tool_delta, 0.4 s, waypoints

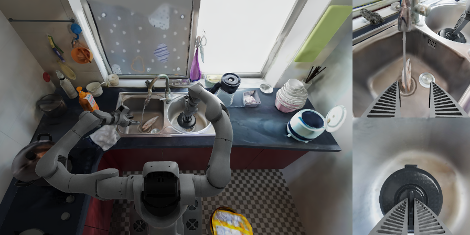R 116 1195 828, -8 99 14, 87 0 50, 9. L -266 1085 731, 43 76 48, 74 1 -67, 62. Camera 1329, 2 82 57, 100 -2 0

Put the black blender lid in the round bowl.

R476507553500494500491 L494509468499499499501
